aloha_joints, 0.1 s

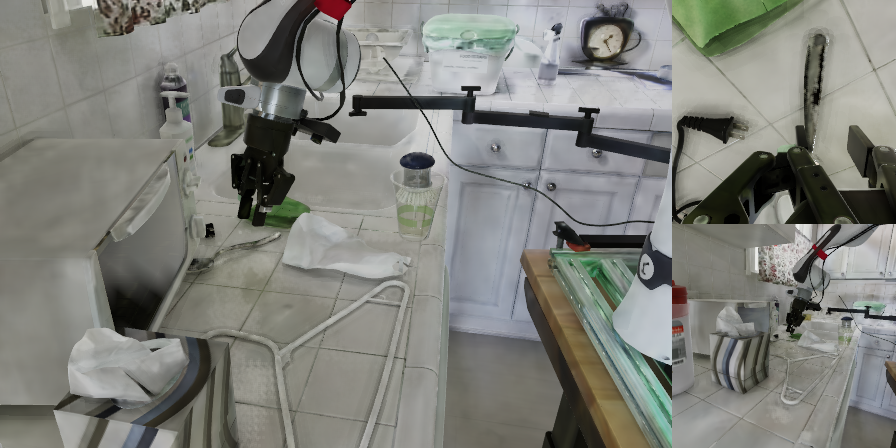R joints -15 26 -6 -114 35 142 -94, 612 -187 259, 23 23 -95, -72 70 0, 38. Camera 453 636 673, 2 -89 -46, -100 -2 0
[-0.259, 0.460, -0.110, -1.981, 0.619, 2.483, -1.647, 0.42]

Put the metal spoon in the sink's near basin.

[-0.285, 0.551, -0.065, -1.933, 0.677, 2.526, -1.702, 0.42]
